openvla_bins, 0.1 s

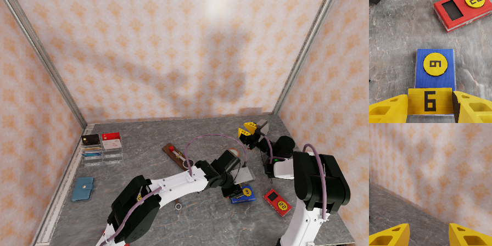R 261 22 806, -65 -62 44, 76 -55 36, 35. L 216 257 742, 65 44 62, 17 72 -68, 40. Camera 800, -1 -69 -72

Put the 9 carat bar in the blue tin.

128 128 128 128 128 128 100 128 128 128 128 128 128 94
